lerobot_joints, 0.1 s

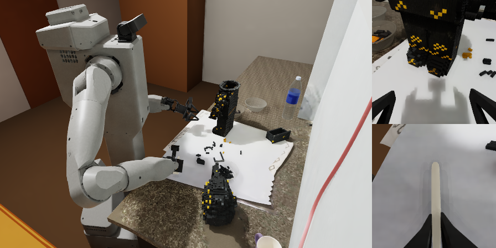R joints -37 -67 87 118 -29 -13 22, 308 -111 35, 5 71 -70, 100 -8 -1, 10. L joints -37 5 7 -128 7 24 1, 407 282 121, 92 3 -38, 2 -100 -2, 89. Camera 450 -1053 964, -7 82 -56, 100 9 0
{"right_j1.pos": -36.6, "right_j2.pos": -66.8, "right_j3.pos": 87.3, "right_j4.pos": 117.5, "right_j5.pos": -28.8, "right_j6.pos": -12.9, "right_j7.pos": 21.8, "right_grip.pos": 12, "left_j1.pos": -37.4, "left_j2.pos": 5.5, "left_j3.pos": 7.3, "left_j4.pos": -127.9, "left_j5.pos": 7.2, "left_j6.pos": 23.6, "left_j7.pos": 0.6, "left_grip.pos": 99}

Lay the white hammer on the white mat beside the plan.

{"right_j1.pos": -36.4, "right_j2.pos": -66.3, "right_j3.pos": 87.4, "right_j4.pos": 116.5, "right_j5.pos": -28.4, "right_j6.pos": -11.4, "right_j7.pos": 21.9, "right_grip.pos": 0, "left_j1.pos": -37.4, "left_j2.pos": 5.5, "left_j3.pos": 7.3, "left_j4.pos": -127.9, "left_j5.pos": 7.2, "left_j6.pos": 23.6, "left_j7.pos": 0.6, "left_grip.pos": 99}
